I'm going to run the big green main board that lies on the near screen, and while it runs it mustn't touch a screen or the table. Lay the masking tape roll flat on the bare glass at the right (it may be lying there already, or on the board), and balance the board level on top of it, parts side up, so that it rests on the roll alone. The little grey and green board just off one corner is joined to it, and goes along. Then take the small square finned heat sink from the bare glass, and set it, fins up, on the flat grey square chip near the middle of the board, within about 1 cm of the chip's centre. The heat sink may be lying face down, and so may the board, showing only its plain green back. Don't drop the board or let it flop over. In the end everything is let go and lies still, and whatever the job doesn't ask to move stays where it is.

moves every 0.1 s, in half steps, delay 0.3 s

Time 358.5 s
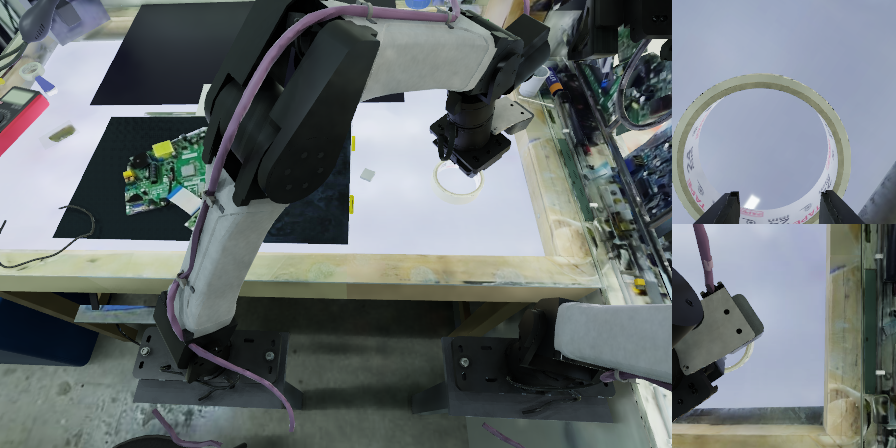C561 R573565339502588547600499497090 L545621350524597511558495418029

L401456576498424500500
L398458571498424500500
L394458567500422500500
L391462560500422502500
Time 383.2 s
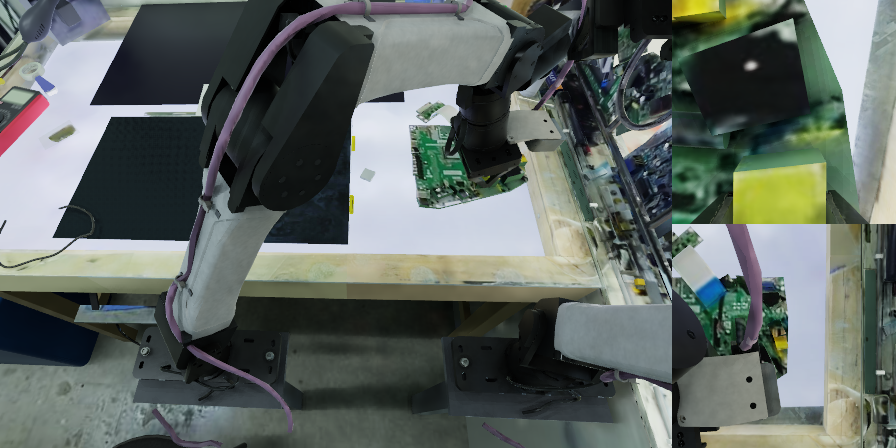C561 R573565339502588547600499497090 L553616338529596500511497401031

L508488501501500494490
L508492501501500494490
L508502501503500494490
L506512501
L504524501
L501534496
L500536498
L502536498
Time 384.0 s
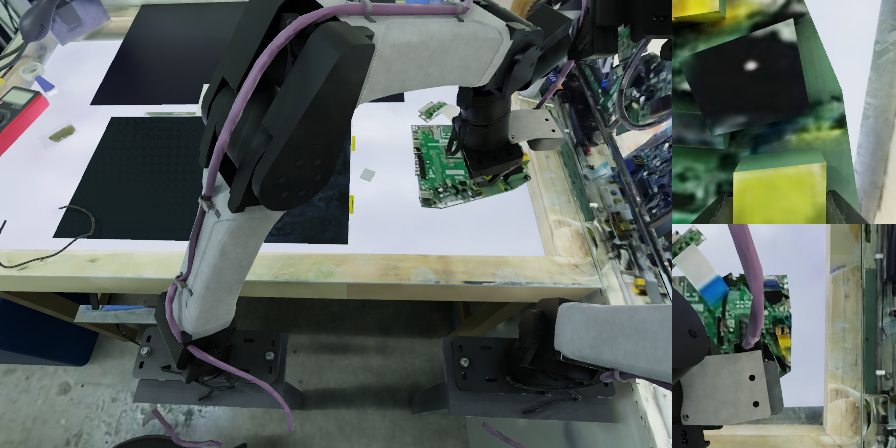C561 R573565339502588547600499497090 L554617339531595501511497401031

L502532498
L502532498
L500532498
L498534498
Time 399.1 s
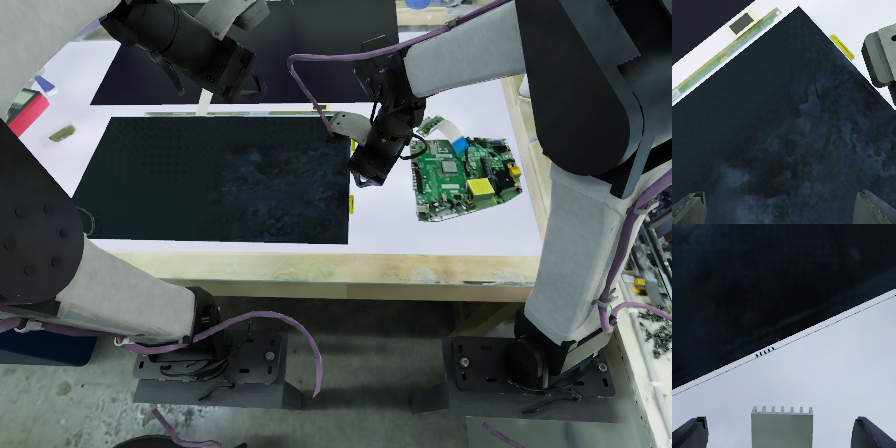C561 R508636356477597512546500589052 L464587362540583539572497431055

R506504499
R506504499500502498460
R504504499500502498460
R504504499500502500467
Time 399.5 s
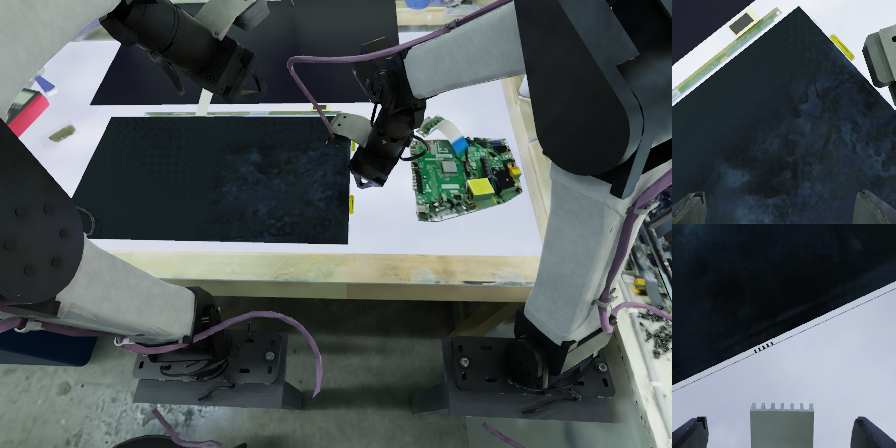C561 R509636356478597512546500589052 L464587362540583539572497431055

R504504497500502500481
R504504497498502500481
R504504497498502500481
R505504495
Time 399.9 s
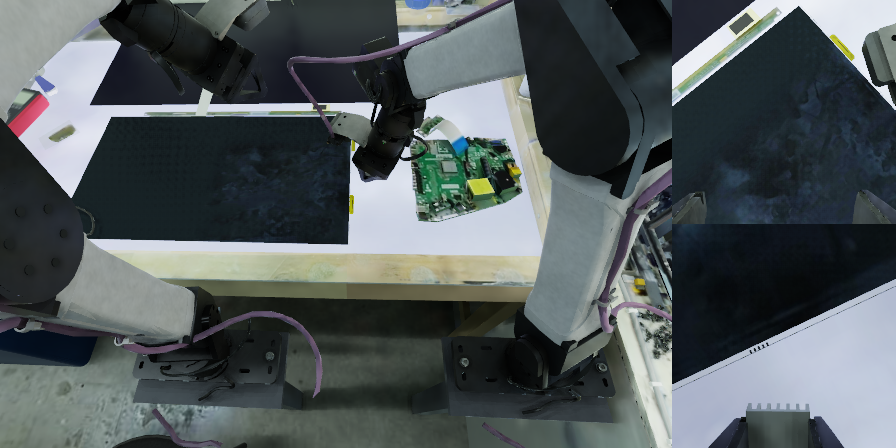C561 R509637356478597513547499588021 L464587362540583539572497431055

R505504495
R505504495
R505504495
R505504495
R503504494
R503504494
R503504494
R503498494 L502500500496498497500
R503490494 L504500501493496493500
R503472494 L512500502484490486500
R503454494 L518506500475482479500
R500426498 L526514499462472469500
R497402506504502503490 L531522496449466461500
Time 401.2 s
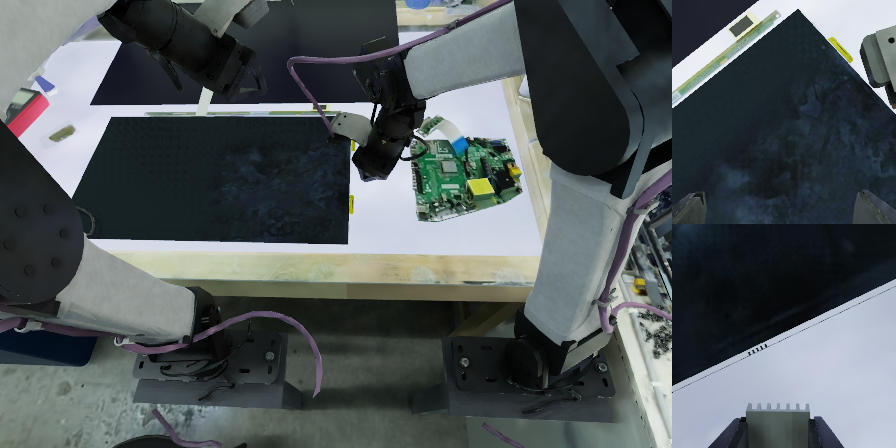C561 R509637356478597512547500588021 L464584362542582539573495432055

R489382521509508511490 L539520493437460454500
R484378526512514516490 L545516492430454449500
R482396530509522523490 L548514490422450447500
R479414534506530529490 L548512488418448449500
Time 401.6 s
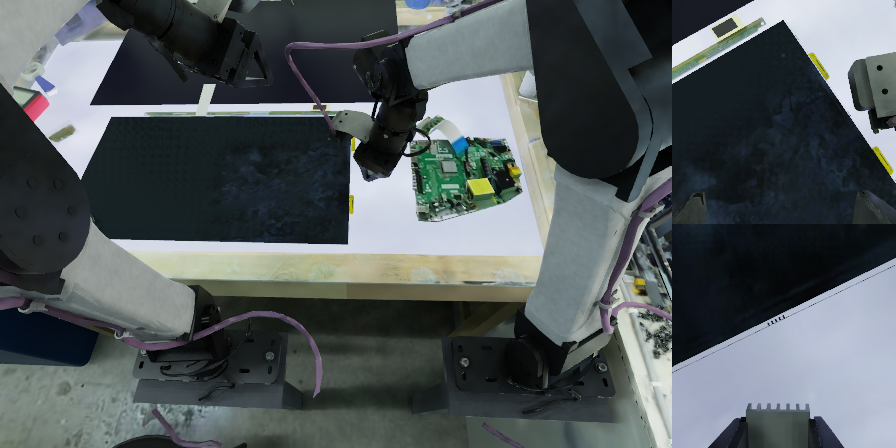C561 R509628355479597511549501587021 L468584363551581530579469447055

R476434543507538539490 L548508490414448450496
R471442553508544547490 L548506488411448452500
R463444564513548554490 L546504488407448454500
R463446566513548558490 L544502488405450455500
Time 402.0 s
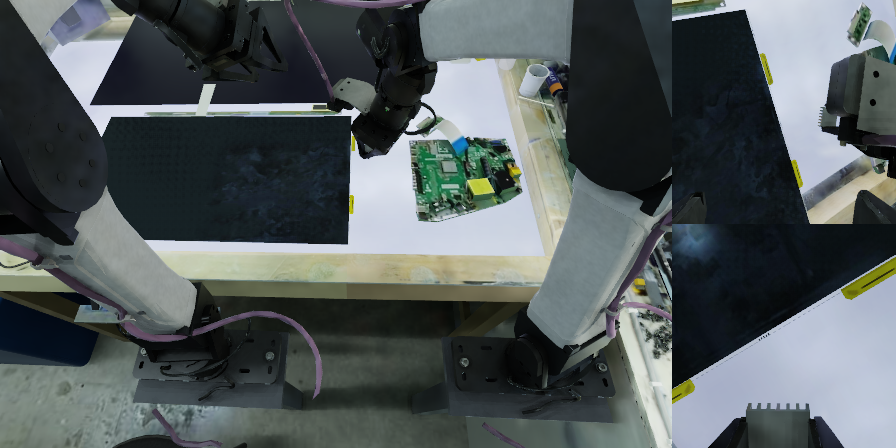C561 R508621359471595515561507579021 L473584364564575517577439483053

R463444566512548562490 L543502492403450457500
R465436570514546566490 L541500493400452459500
R467424568513544570490 L541498495400454463500
R469414569515542573490 L539496497398456464500
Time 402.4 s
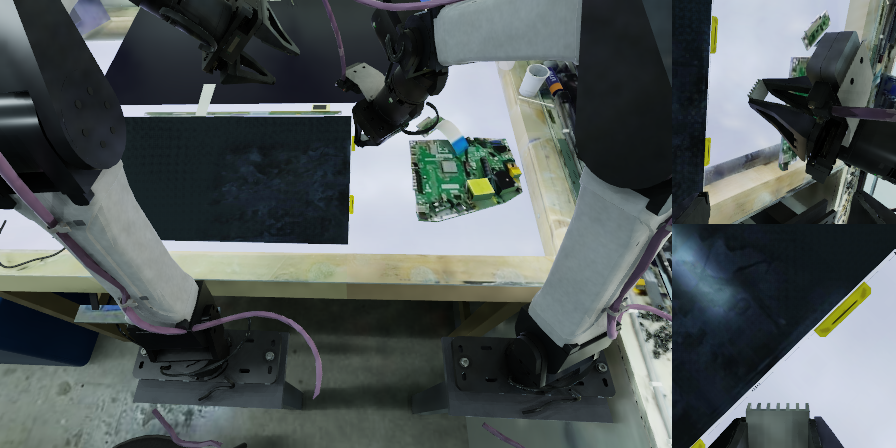C561 R506621364458588522575520563021 L478582365574566509564426520052

R471402565514538575490 L536496499395458466495
R474394561514534575490 L536496499393458468495
R479386554512530576490 L540500499399462471500
R486382547512526578490 L545504498405466473500
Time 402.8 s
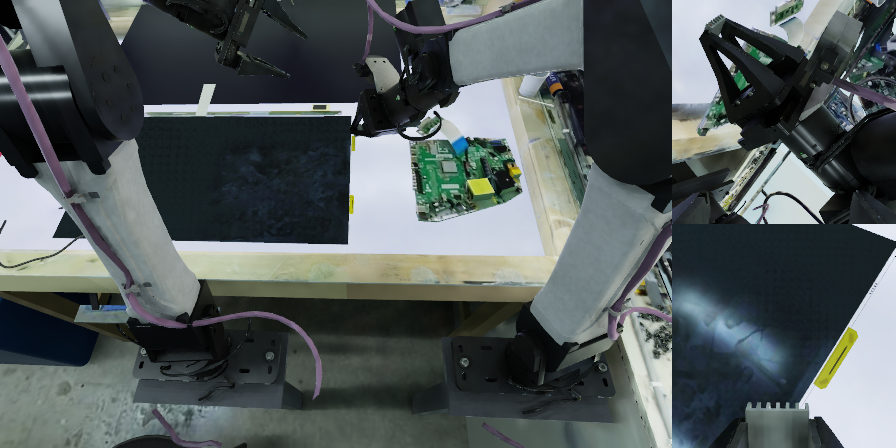C561 R505620370442575533580543543021 L482580367584555501543433561050

R492374533510520580490 L551508497416474477500
R497370524510516580490 L553514499428480481500
R501362510508508580490 L551520499443486487500
R504358499508502580490 L546528500455488490500
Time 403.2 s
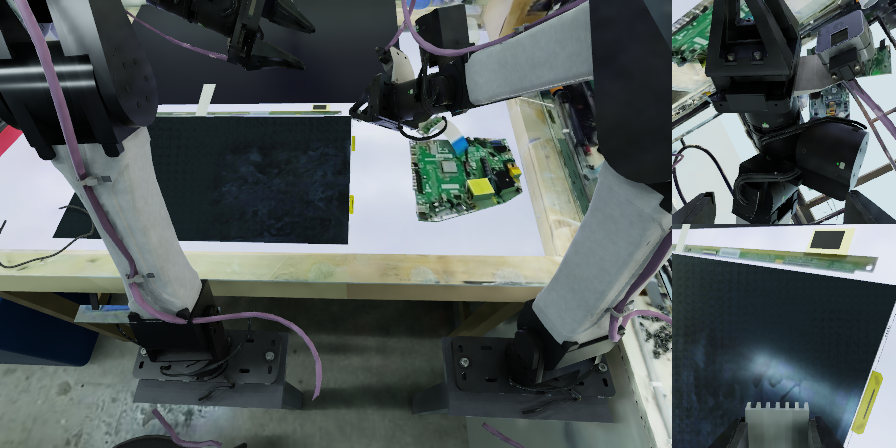C561 R504615374428556542568568525021 L487578368590543497523458588047

R510358487509496574490 L537534497465492493500
R511362475509492570490 L529532496472494494500
R510370471511490558490 L519520494482496496500
R510380469514488550490 L513516494484498498500
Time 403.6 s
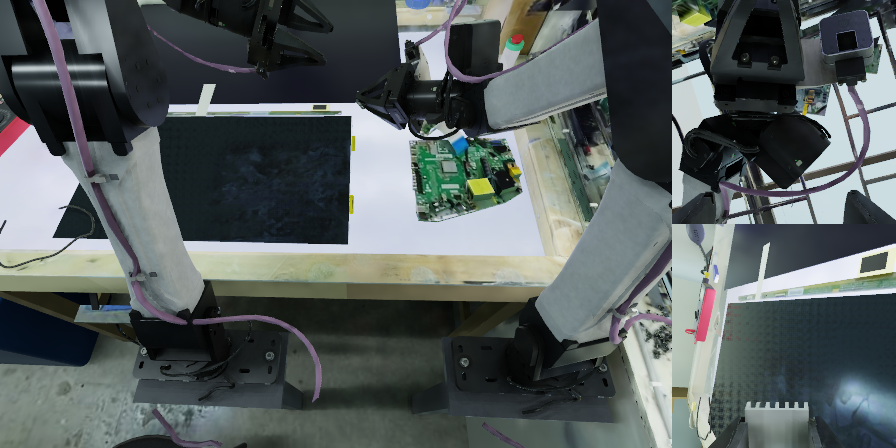C561 R507606373416529546538592512021 L494580368592538495516474595047

R507392475517488537490 L509512491486500498500
R505406478519490527490 L510508487486500498500
R502422486520492517490 L510508487488500498500
R501434490521494511490 L510508487488500498500
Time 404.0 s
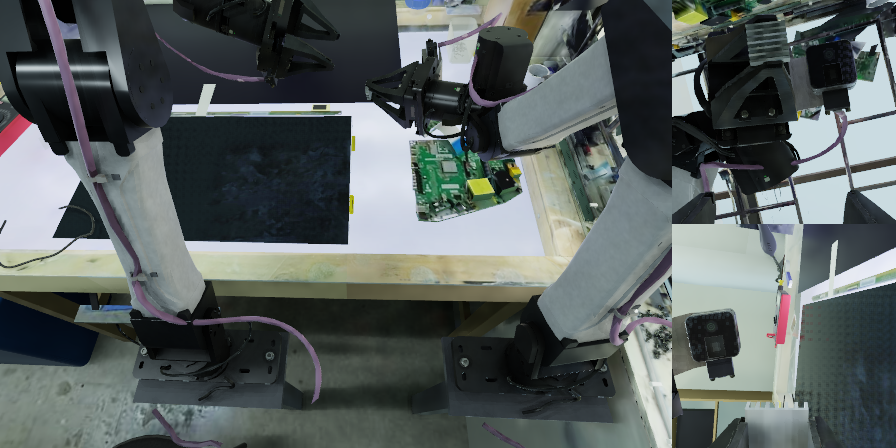C561 R509599369411513543518598507021 L495581369593537496514476596047

R501442496521496507490 L510508487488500498500
R502448498522498505490 L510508485486502498500
R502452498522500503490 L510508485486502498500
R502454500522500501490 L510508485486502498500
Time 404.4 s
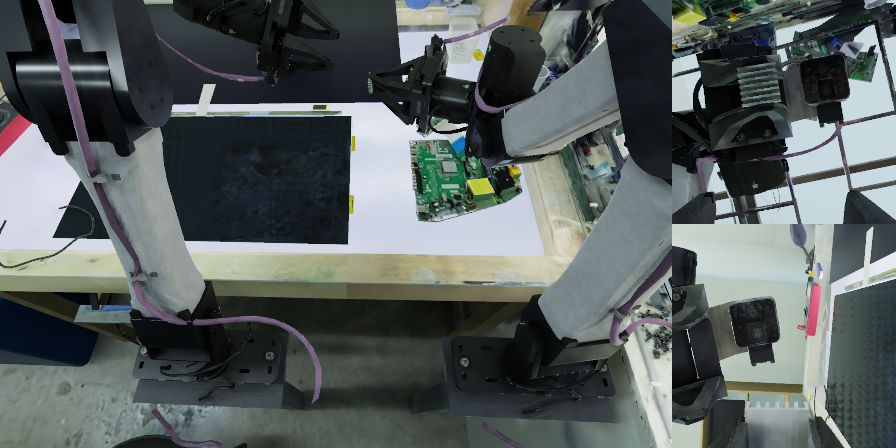C561 R508595367409507541511599507021 L495581369593537496514475596047

R502456500520500501490 L510508485486502498500
R502456500520500501490 L510508485486502498500
R502456500520500501490 L508508485486502498500
R502456500520500501490 L508508485486502498500
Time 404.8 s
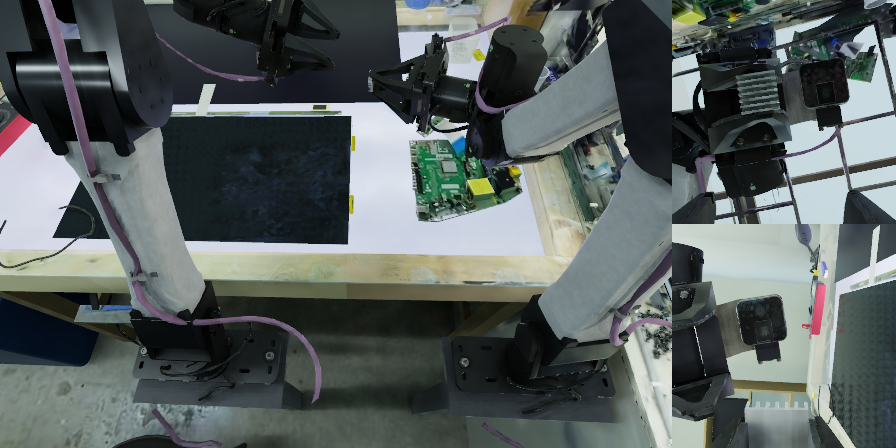C561 R508594367409506541510599508021 L495581369593537496514476596047

R502456500520500501490 L510508485488502498500
R502456500520500501490 L510508487488502498500
R502460500520500501490 L510508487488502498500
R502472502516500500490 L510508487488502498500
R501484504510500499490 L510508487488502498500
R501490504506500501490 L510508487488502498500
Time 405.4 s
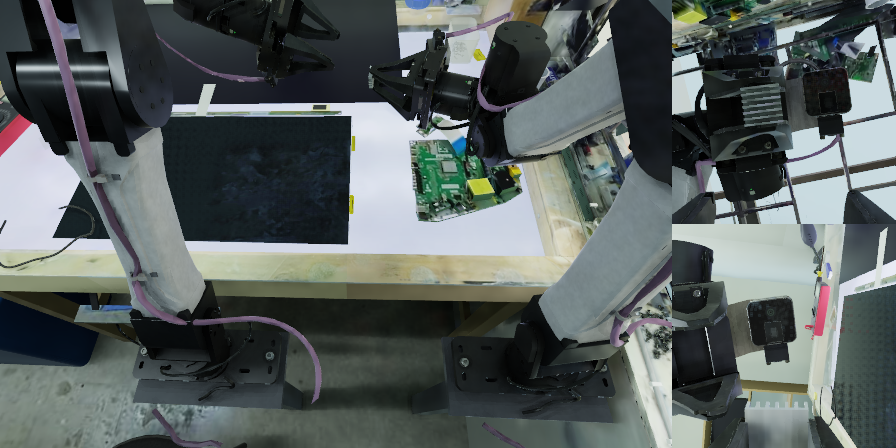C561 R508591367409504541510599512021 L495581369593537496514476596047

R501492504 L508508487488500498500
R501492504 L503508490490500499500
R501494504 L501510494492500499500
R499494504 L499508496492500499500
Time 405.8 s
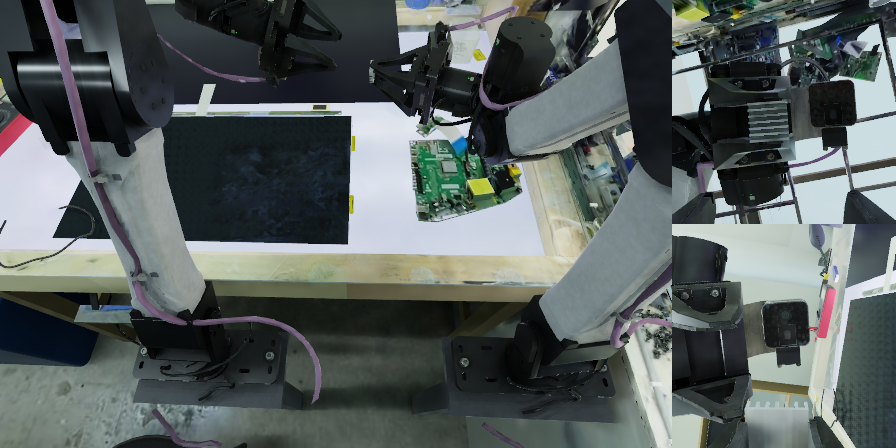C561 R509589367409503541510598515021 L496581368593536494515478596047

R499496504 L499508496494500499500
R499496504 L501508496
R499496504 L500510498
R499498504 L500510498
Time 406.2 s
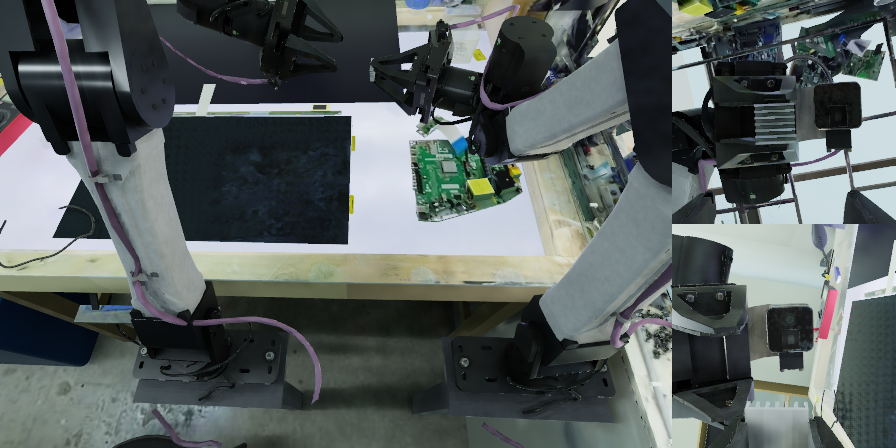C561 R509589367409502541510598516021 L496581368593536494515479597047

R499496504 L500510498
R499496504 L502510498
R499498504 L504512499
R499498504 L512514498
R499498504 L519516496
R499498504 L527518497
R499498504 L533512498
R499498504 L534506500502496500500
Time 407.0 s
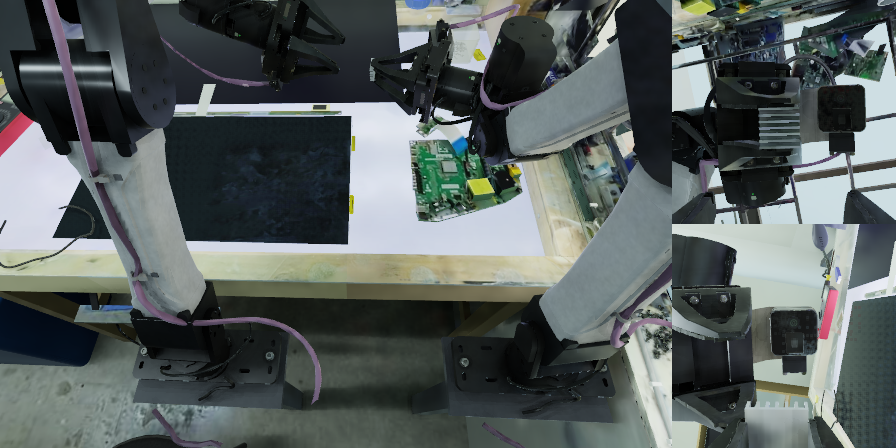C561 R509589367409502541510598516021 L498583367593536492516481597047

R499498504 L532500502
R499498504 L526496505506496501500
R499498504 L519496507506496501500
L517500506504496501500
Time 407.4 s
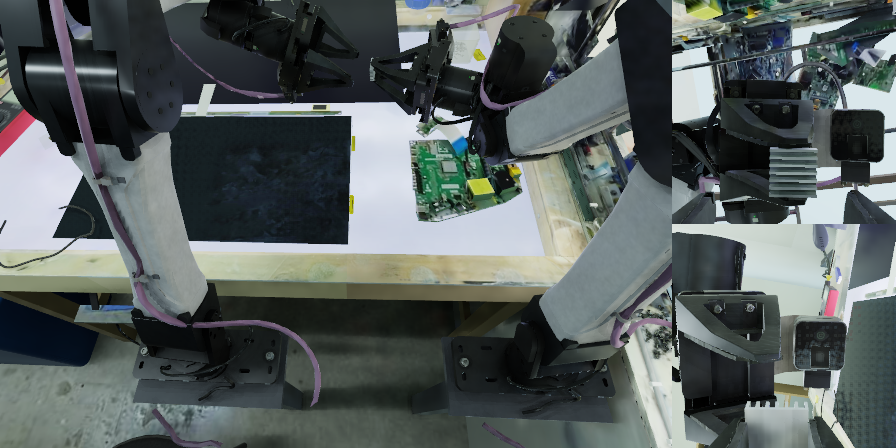C561 R509589367409502541510598517021 L504586365593536491516484597047

L516502504
L512498504
L509496505506496501500
L510496503506496501500
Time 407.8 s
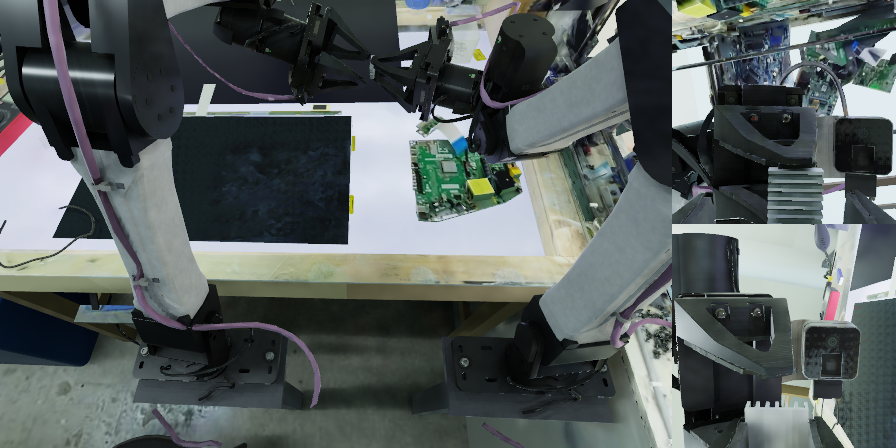C561 R509588367409502541510598517021 L506587365593536491515484598047

L508496503506498501500
L508496503506498501500
L503494504506498503500
L499496504506498503500
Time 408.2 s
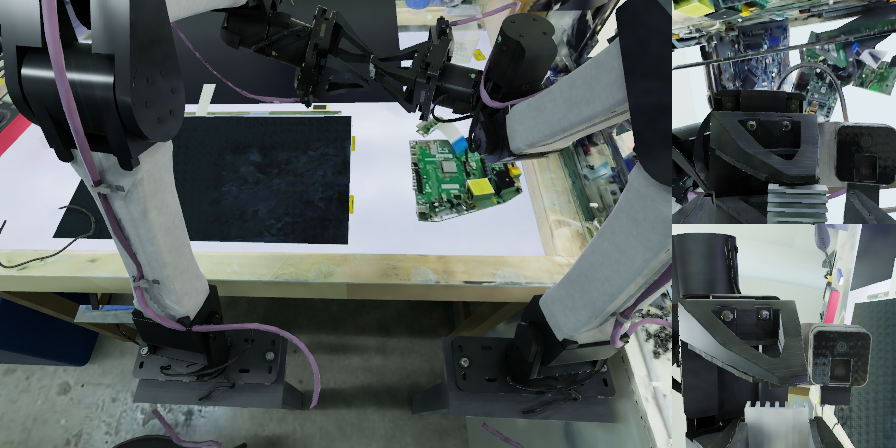C561 R509588367409502541510598517021 L508587365593535491515484598047

L500496502506498503500
L498496502506498503500
L498496502506498503500
L498496502
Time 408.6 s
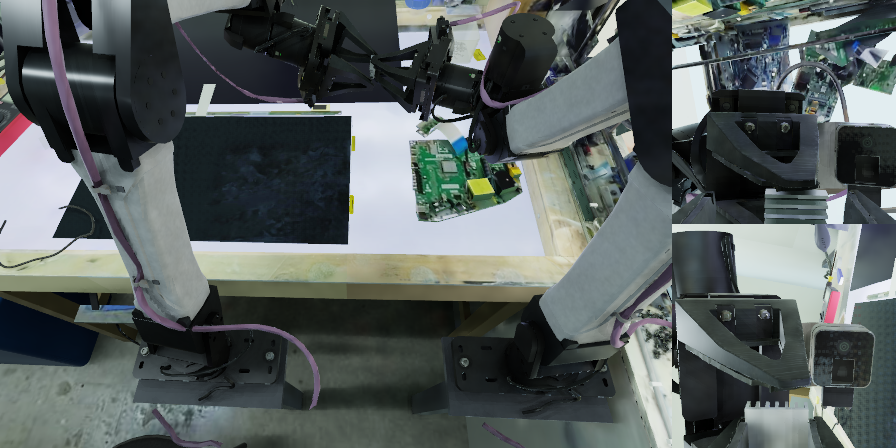C561 R509588367409502541510598517021 L509587365593535491515484598047

L498496502
L498496502
L498496502
L498496502
L498496502
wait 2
L500504502
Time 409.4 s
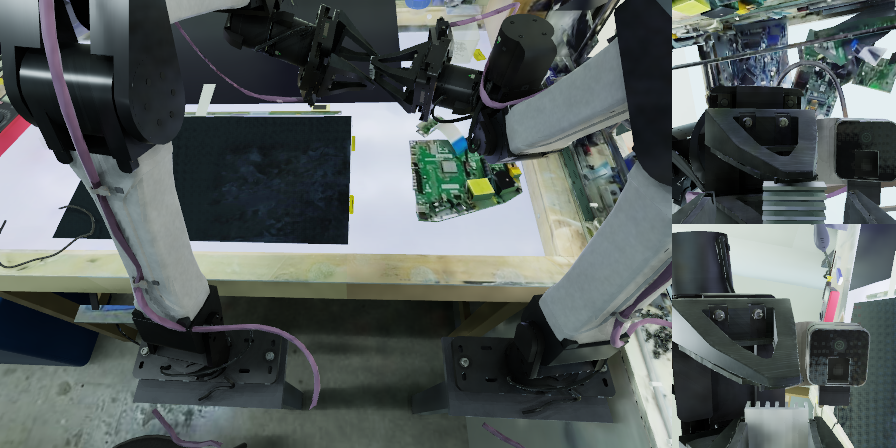C561 R509589367409502541510598517021 L509587366593535492515483597047

L500504502
L500504502
hold
hold
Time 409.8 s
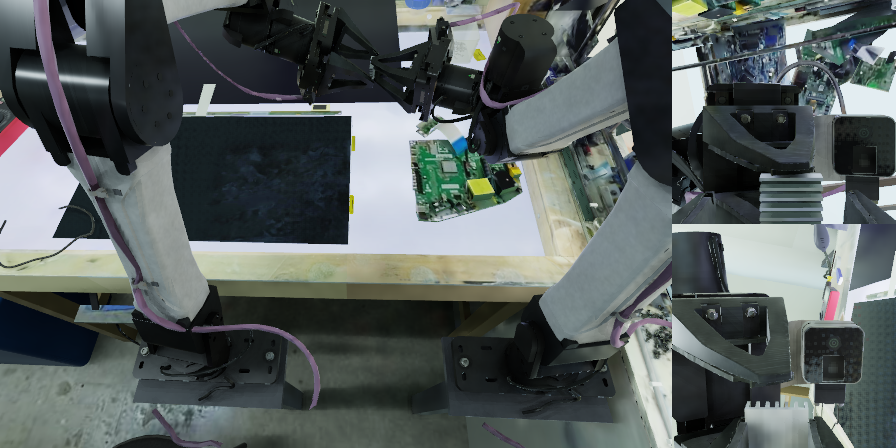C561 R509589367409502541510598517021 L509586366593536493514482597047

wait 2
L500502500500500500460
L500502500500500500460
L500502500498500500474
L501502496498500500481
L499502496496500499481
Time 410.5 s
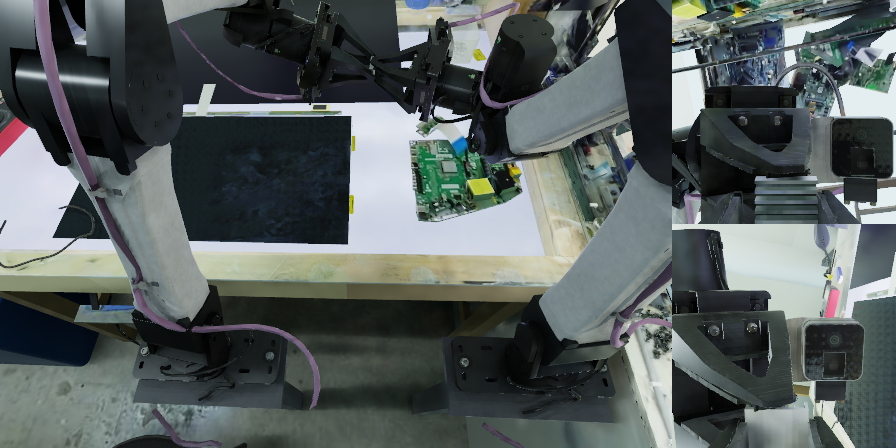C561 R508589367408502540509598517021 L509587366593536494514481597021

L499502496496500499481
L501502496
L501502496
L499502496
L501502496
L501502496
L501502496
L501502496
L499502496
L499502496
L501502496
hold
hold
L501502496
L499502496
L499502496
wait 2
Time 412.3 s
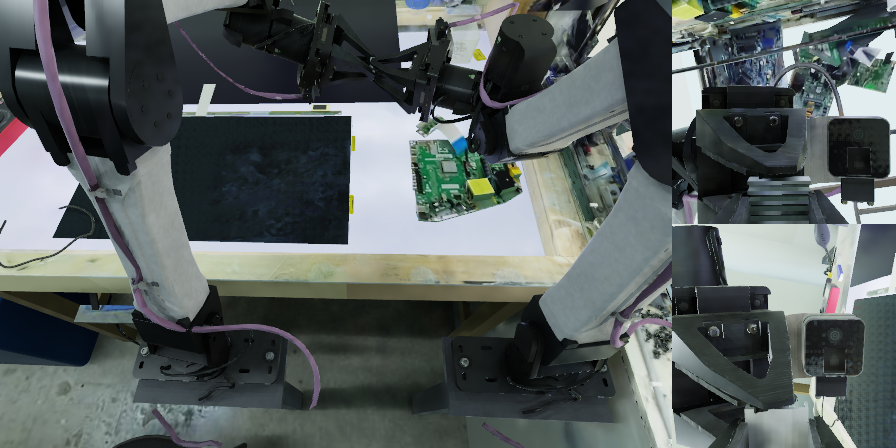C561 R508589367408502540509598516021 L509587366593536494514481597021

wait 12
R502500500502502500514
R504500501502502500505
R511500495500500500516 L500500498
R514502482500494498508 L499492508506500499490
R526502473500492498513 L494490513510500501490
R531500466500490498507 L488488515510500499490
R543494467503494492506 L488490515514502504490
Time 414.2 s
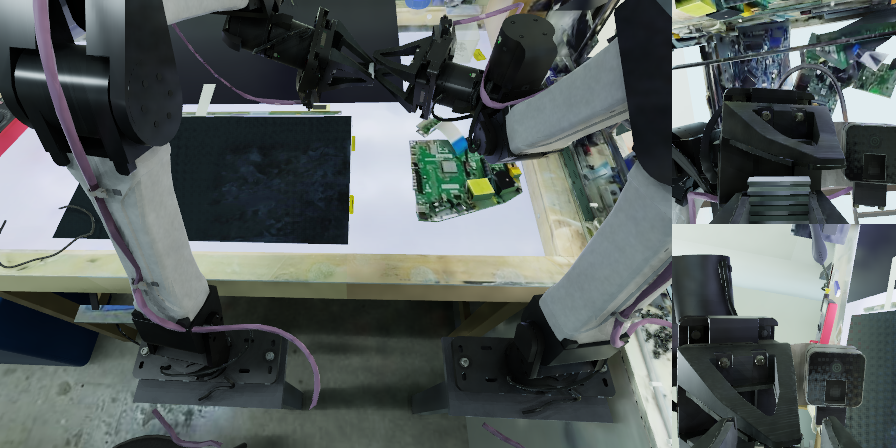C561 R511589370412502547511598516038 L508588364593536492514486598021

R548486474506496487500 L490492517517504506490
R556484485507504479500 L496502518524508515490
R559488494506510472500 L502516516527512522490
R561488508505516462500 L515538510532518532490
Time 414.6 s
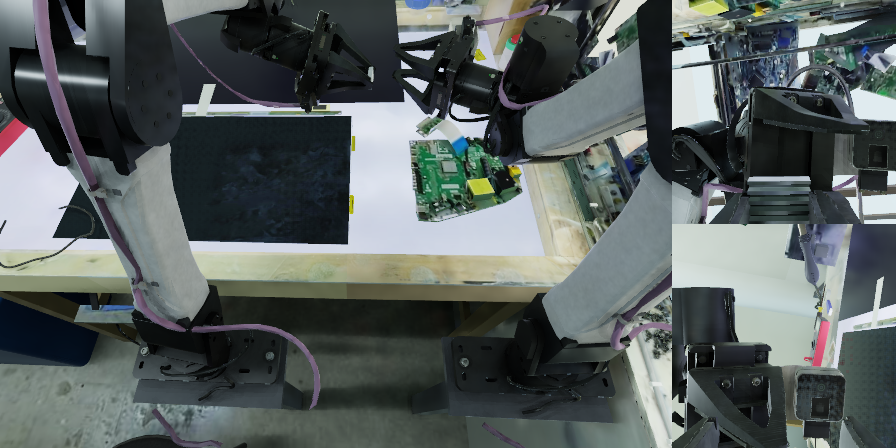C561 R520587371415503553514598517045 L508587362593536489517486598021

R564484520504524454500 L528556506533524541490
R569486515501526446500 L540572501538530547490
R570494503496526439500 L542580503542532552490
R573506481488524436500 L539578507548532553490
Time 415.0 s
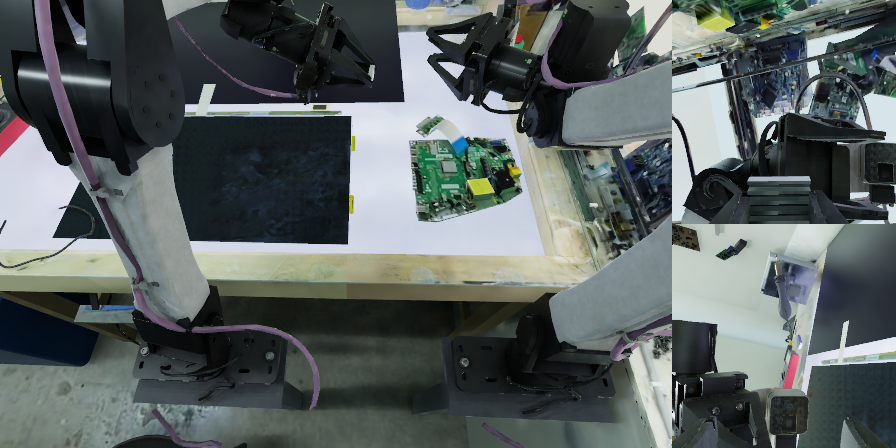C561 R534581376428514568535592519045 L511589360586549485529477593021

R573510465482520433500 L535574513550532553490
R570512443477514430500 L532566518552532551490
R566510426473508430500 L529562522554532551490
R561510403467502429500 L527554526556532550490
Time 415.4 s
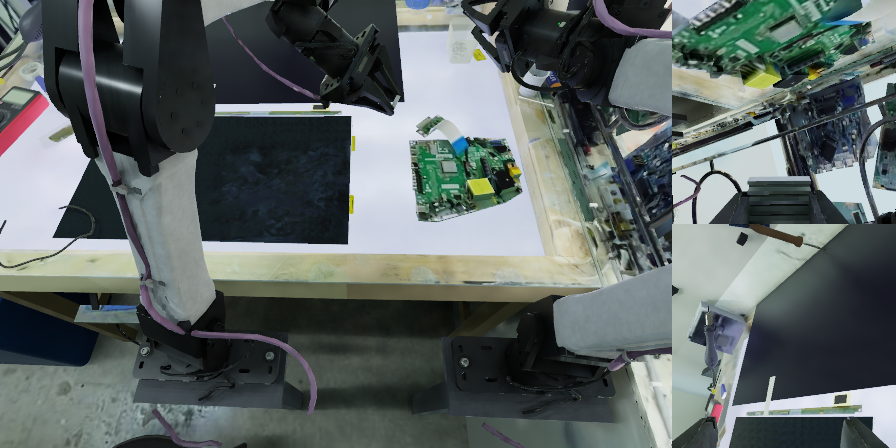C561 R548577378449530580562578510045 L519597355571567480550472582021

R555510386463498431500 L527546528556532550490
R548512367458492432500 L526536530558534548490
R541512356454486436500 L526530532559534546490
R533512353453482443500 L526524532559534544490
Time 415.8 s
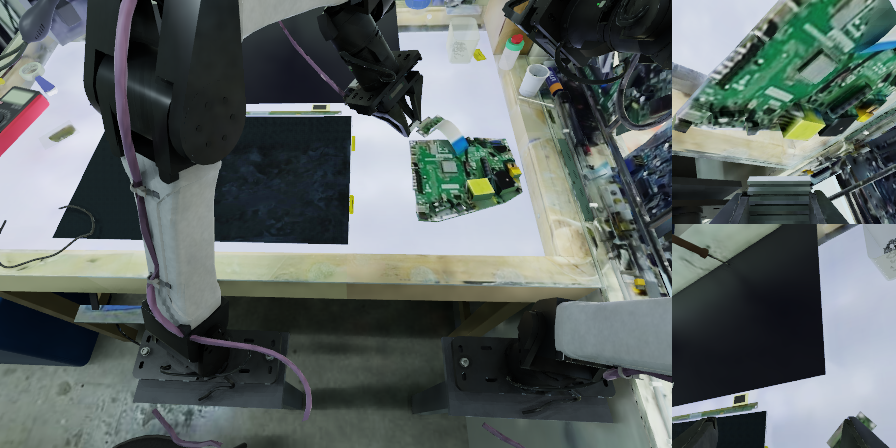C561 R563574367478555580589545493045 L526603350548586484574470561021

R525512356452480449500 L528518534559534544490
R511514370457480462500 L530514536561534542490
R501514385461480471500 L534510537563534541490
R492514410470482484500 L534508535564534539490
